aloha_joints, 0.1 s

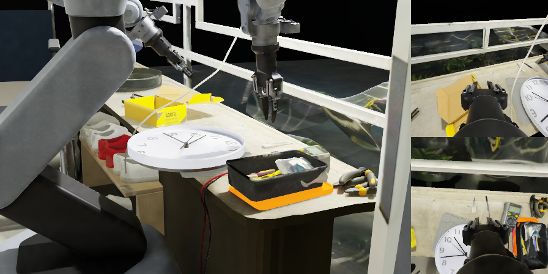R joints 8 64 -78 92 139 -23 56, 411 -46 97, 11 2 -99, 21 -98 1, 31. L joints 108 -64 -46 -117 -26 29 9, 312 336 132, 68 -13 -72, -12 -99 5, 38. Camera -113 -1312 444, 26 92 -28, 96 -27 0
[1.889, -1.122, -0.808, -2.035, -0.452, 0.509, 0.152, 0.43, 0.142, 1.117, -1.361, 1.610, 2.433, -0.393, 0.980, 0.34]

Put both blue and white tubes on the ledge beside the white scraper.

[1.958, -1.158, -0.823, -2.061, -0.456, 0.527, 0.130, 0.43, 0.165, 1.030, -1.369, 1.696, 2.424, -0.402, 0.980, 0.34]
